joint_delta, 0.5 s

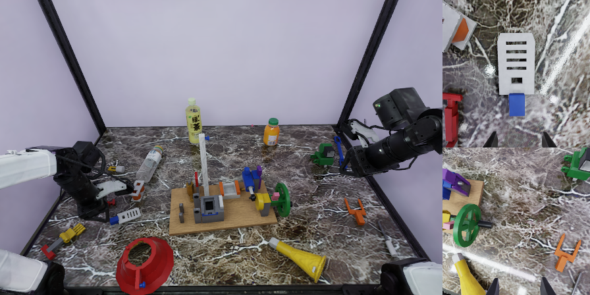R joints 14 62 68 -68 -6 -2, 238 -332 223, 43 21 -88, 27 -96 -10, 35. L joints -7 79 47 -54 7 55, 221 352 57, 5 -14 -99, -88 -48 2, 40. Camera -171 -6 653, 76 1 -65, 0 -100 -1

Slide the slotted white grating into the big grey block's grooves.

R500500500500500500501 L490529459576497491501
